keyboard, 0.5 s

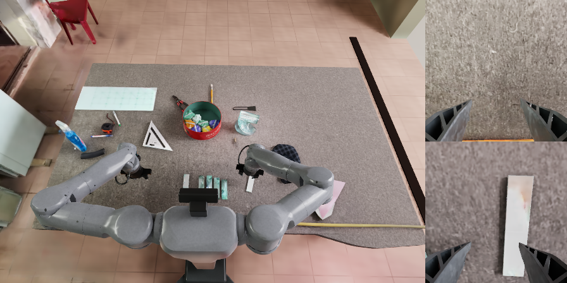R 199 1253 512, -1 100 0, 97 1 -24, 50. L -351 1166 458, 0 100 0, 100 0 -1, 50. Camera 1303, 1 86 50, 100 -1 0

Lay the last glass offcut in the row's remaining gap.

R> d9 f3 s1
